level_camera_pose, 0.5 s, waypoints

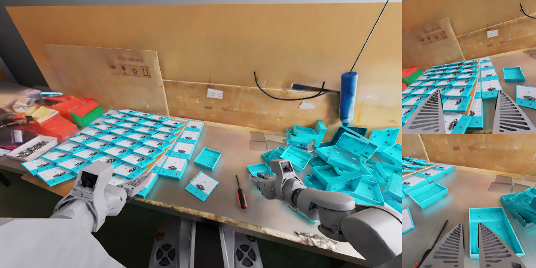R 230 542 446, -18 59 78, 97 0 23, 31. L -219 383 344, 4 38 93, 95 27 -15, 119. Base. Camera 578, 0 59 81, 100 0 0
R558636361482559578597500523031 L445596336504538593595527485119 B500500500

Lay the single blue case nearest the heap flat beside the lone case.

R557637363482559578597500523032
